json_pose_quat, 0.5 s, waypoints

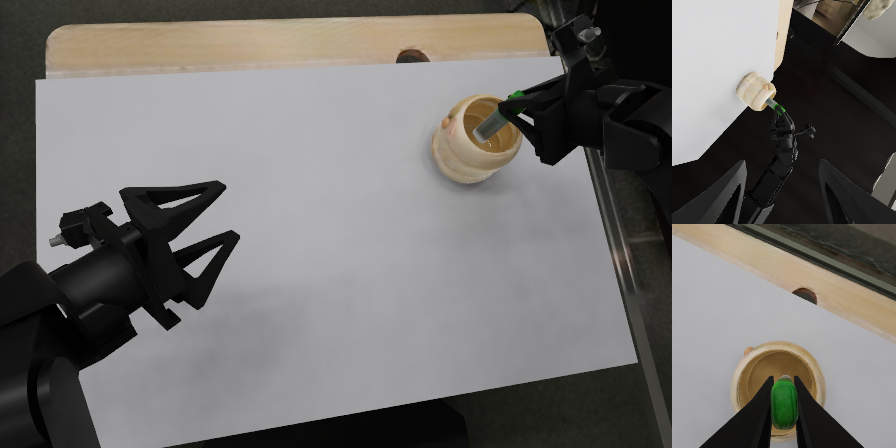R 721 -224 140, 57 32 -76, 49 -87 0, 15. L 605 131 205, 50 -80 -32, 63 9 77, 55. Base. Camera 504 96 609, 20 -17 -97, -15 -98 14
{"right": {"position": [0.721, -0.224, 0.140], "rotation": [0.089, -0.908, -0.235, -0.337], "gripper": 0.015}, "left": {"position": [0.605, 0.131, 0.205], "rotation": [0.583, 0.674, 0.453, -0.018], "gripper": 0.055}, "base": [0.000, 0.000, 0.000]}

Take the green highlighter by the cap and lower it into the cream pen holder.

{"right": {"position": [0.719, -0.223, 0.117], "rotation": [0.089, -0.909, -0.234, -0.333], "gripper": 0.000}, "left": {"position": [0.606, 0.131, 0.205], "rotation": [0.582, 0.674, 0.454, -0.019], "gripper": 0.056}}
